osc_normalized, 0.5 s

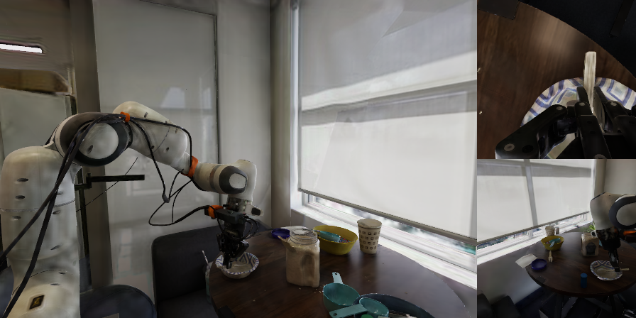R 445 111 50, -28 -12 -95, -38 92 0, 12. Camera 154 -572 460, 44 89 -8, 90 -44 -1

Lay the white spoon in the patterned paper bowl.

[0.005, 0.001, 0.006, -0.001, -0.001, -0.001, 0.41]
